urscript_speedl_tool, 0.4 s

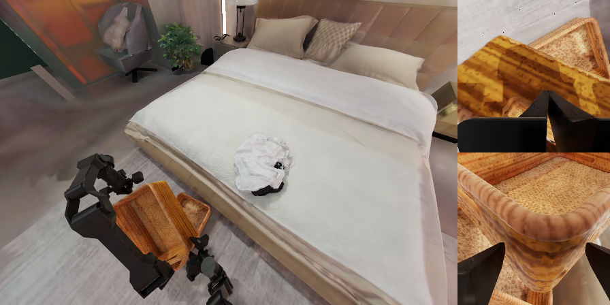R -204 812 -7, -79 32 52, 22 -64 74, 72. L -519 684 221, 10 98 -19, 82 2 56, 0. Camera 1154, -1 82 57, 100 1 0

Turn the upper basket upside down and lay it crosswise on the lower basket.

speedl(in_tool([0.018, 0.035, 0.011, -0.09, 0.03, -0.32]), a=5) # right
rq_move(54) # right
speedl(in_tool([-0.004, -0.019, -0.047, -0.01, 0.12, -0.11]), a=5) # left
rq_move(255) # left
